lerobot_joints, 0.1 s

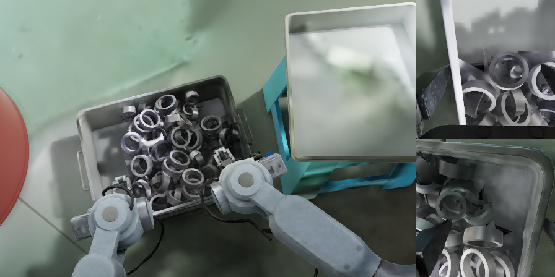R joints -52 77 -15 90 101 28 70, 421 -34 104, 35 2 -94, -90 -28 -34, 92. L joints 71 -73 -14 -101 -106 -27 -67, 386 198 105, 33 2 -94, 93 13 33, 90. Camera 105 61 1195, 36 -5 -93, -15 -99 0
{"right_j1.pos": -52.0, "right_j2.pos": 77.5, "right_j3.pos": -14.9, "right_j4.pos": 89.9, "right_j5.pos": 100.5, "right_j6.pos": 28.0, "right_j7.pos": 70.0, "right_grip.pos": 90, "left_j1.pos": 71.0, "left_j2.pos": -72.6, "left_j3.pos": -13.8, "left_j4.pos": -101.0, "left_j5.pos": -105.9, "left_j6.pos": -27.1, "left_j7.pos": -66.5, "left_grip.pos": 89}

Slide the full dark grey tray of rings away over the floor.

{"right_j1.pos": -52.1, "right_j2.pos": 77.4, "right_j3.pos": -15.0, "right_j4.pos": 90.3, "right_j5.pos": 100.3, "right_j6.pos": 28.2, "right_j7.pos": 69.8, "right_grip.pos": 88, "left_j1.pos": 70.9, "left_j2.pos": -72.5, "left_j3.pos": -13.9, "left_j4.pos": -101.1, "left_j5.pos": -106.1, "left_j6.pos": -27.0, "left_j7.pos": -67.4, "left_grip.pos": 88}
